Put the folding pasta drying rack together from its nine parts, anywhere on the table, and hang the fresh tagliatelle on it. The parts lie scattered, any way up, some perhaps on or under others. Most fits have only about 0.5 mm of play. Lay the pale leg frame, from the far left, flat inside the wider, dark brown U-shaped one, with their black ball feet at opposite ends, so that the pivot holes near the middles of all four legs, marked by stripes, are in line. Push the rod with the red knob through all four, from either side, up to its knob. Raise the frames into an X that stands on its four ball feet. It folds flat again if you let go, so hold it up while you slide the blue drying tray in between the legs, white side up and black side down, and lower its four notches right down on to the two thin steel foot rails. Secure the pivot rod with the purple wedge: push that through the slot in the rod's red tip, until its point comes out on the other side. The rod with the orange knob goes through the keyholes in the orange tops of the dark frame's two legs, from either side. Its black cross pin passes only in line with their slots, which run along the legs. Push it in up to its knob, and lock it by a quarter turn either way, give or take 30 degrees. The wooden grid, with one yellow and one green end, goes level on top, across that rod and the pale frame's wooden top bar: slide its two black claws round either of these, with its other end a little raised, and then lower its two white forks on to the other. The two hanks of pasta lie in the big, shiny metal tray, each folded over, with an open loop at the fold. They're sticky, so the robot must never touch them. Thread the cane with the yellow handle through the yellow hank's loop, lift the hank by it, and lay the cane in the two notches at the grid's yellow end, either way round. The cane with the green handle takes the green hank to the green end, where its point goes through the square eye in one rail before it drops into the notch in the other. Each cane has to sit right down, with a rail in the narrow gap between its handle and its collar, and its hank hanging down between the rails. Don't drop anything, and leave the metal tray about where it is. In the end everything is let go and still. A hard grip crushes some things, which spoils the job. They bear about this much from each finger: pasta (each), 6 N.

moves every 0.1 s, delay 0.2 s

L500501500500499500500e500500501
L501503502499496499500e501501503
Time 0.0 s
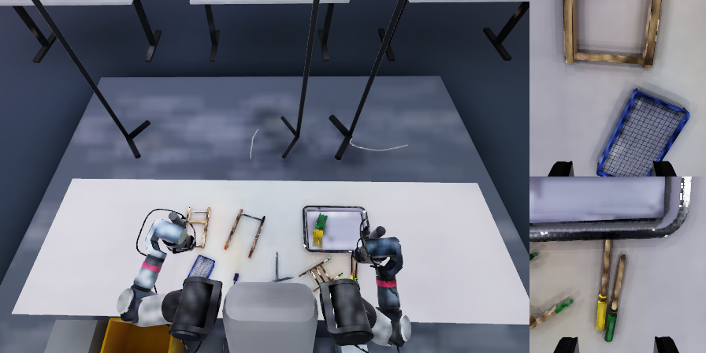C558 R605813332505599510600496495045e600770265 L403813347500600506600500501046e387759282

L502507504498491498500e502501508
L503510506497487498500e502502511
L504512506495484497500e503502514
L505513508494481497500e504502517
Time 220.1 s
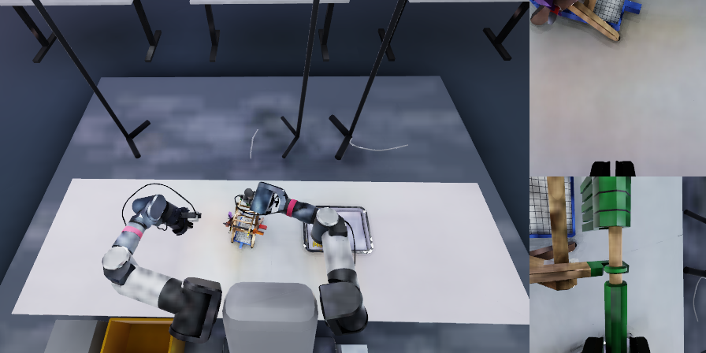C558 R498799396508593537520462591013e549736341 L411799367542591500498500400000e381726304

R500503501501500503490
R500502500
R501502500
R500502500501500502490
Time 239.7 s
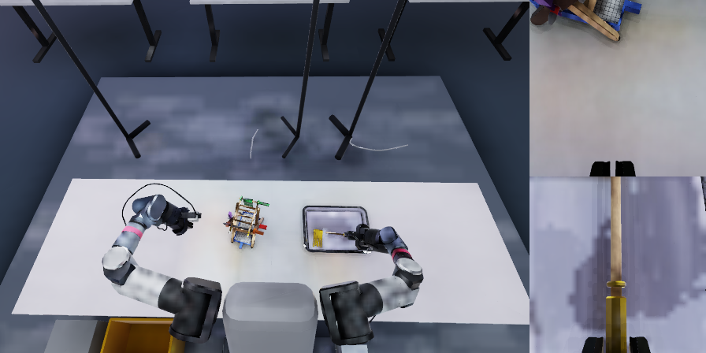C558 R606842369461584538513464592013e613747297 L411799367542591500498500400000e381726304

R488504503
R486505502
R486504502
R485502502
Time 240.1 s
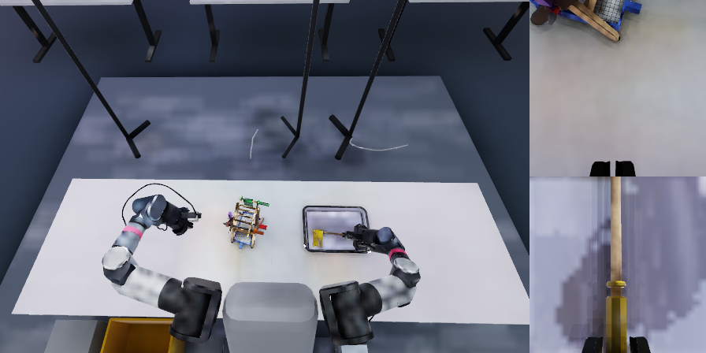C558 R604844370461584539513464592013e612749298 L411799367542591500498500400000e381726304

R485501502
R490500501
R491500502
R490501502
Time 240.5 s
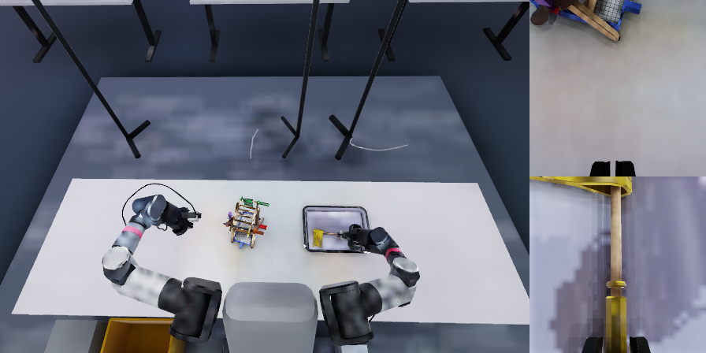C558 R598845370461584539513464592013e612749298 L411799367542591500498500400000e381726304

R489501502
R491500501
R492500502
R493500502
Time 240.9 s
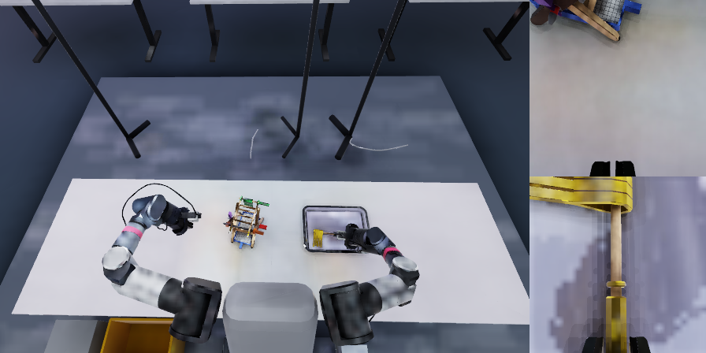C558 R594845371461584539513464592013e612749298 L411799367542591500498500400000e381726304

R494500501
R494501500
R495501501
R494500501
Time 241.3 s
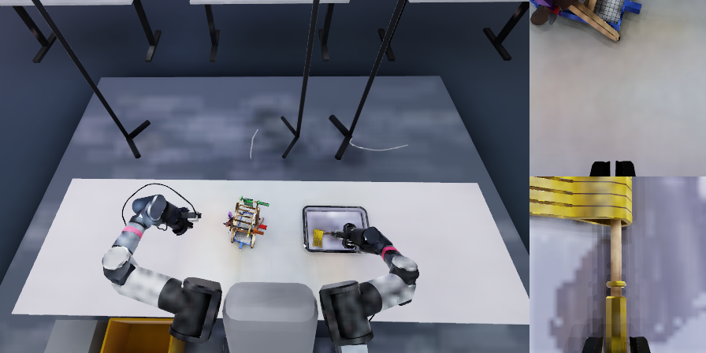C558 R591845372461584539513464592013e612748299 L411799367542591500498500400000e381726304

R494500501
R495500501
R496500501
R497500501
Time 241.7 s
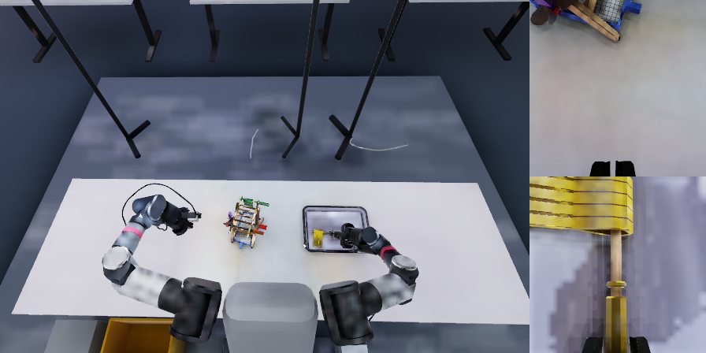C558 R589846372461584538513464592013e612748299 L411799367542591500498500400000e381726304

R497500501
R497500501
R497500500
R497500500
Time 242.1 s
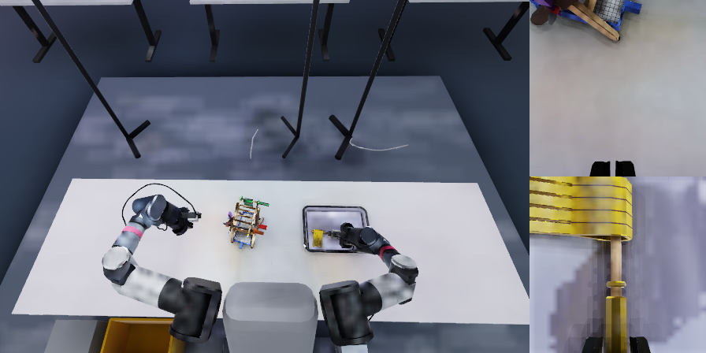C558 R588846372461584538513464592013e611748300 L411799367542591500498500400000e381726304

R497500501
R497500501
R497500501
R497500500
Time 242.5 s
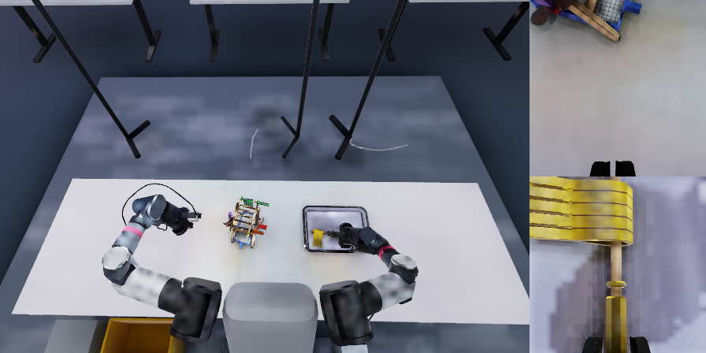C558 R587846372461584538513464592013e611748300 L411799367542591500498500400000e381726304

R497500500
R497500501
R497500501
R497500501
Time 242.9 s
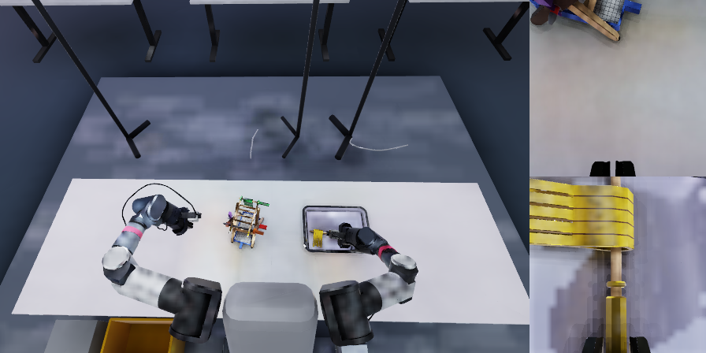C558 R586846372461584538513464592013e611748300 L411799367542591500498500400000e381726304

hold
hold
hold
hold
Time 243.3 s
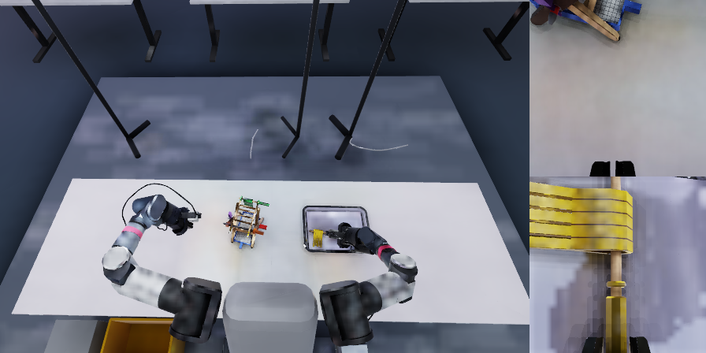C558 R585846373461584539513464592013e611748300 L411799367542591500498500400000e381726304

R500488499501499503490
R500475498502499507490
R502467495501501506490
R500465491500501503490
R499463490
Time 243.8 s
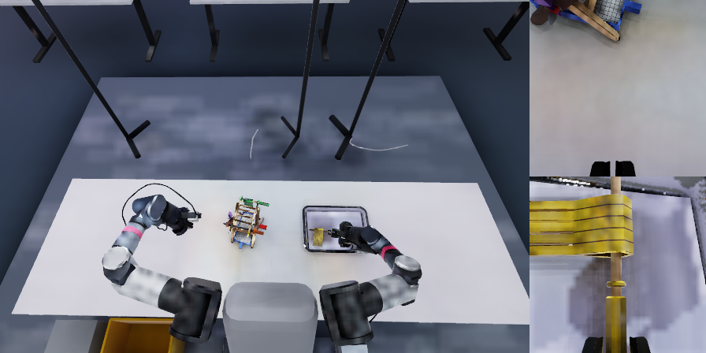C558 R585839372456581539514463592013e614744298 L411799367542591500498500400000e381726304

R499462489
R499462488
R500462489
R500478494
